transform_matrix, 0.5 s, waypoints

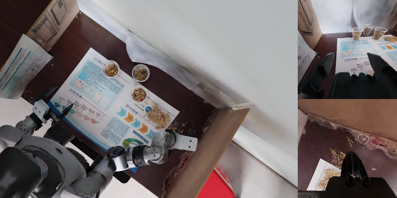R 303 -296 35, 24 -38 -90, -89 -46 -4, 1. L 165 142 76, 94 -14 -30, -15 -99 -1, 81. Camera 288 -172 1187, 5 5 -100, 61 -80 -1
right matrix: 0.395 -0.887 0.239 0.303 -0.805 -0.459 -0.376 -0.296 0.443 -0.044 -0.895 0.035; gripper: 0.001
left matrix: 0.299 -0.152 0.942 0.165 -0.057 -0.988 -0.141 0.142 0.953 -0.011 -0.304 0.076; gripper: 0.081

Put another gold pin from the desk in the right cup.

right matrix: 0.720 -0.584 0.375 0.344 -0.532 -0.811 -0.242 -0.287 0.446 -0.025 -0.895 0.078; gripper: 0.000
left matrix: 0.299 -0.151 0.942 0.165 -0.057 -0.988 -0.141 0.143 0.953 -0.011 -0.304 0.076
